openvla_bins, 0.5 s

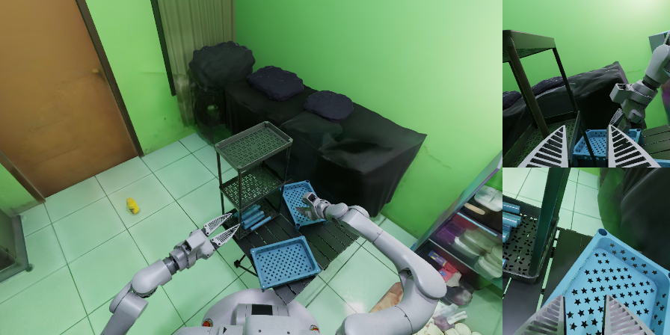R 251 191 1294, -30 2 95, 70 -68 24, 39. L -69 198 929, 72 -42 56, 64 71 -29, 40. Camera 1187, 2 -70 -72

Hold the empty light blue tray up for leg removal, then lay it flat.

147 118 140 122 133 159 87 127 127 128 129 128 128 88
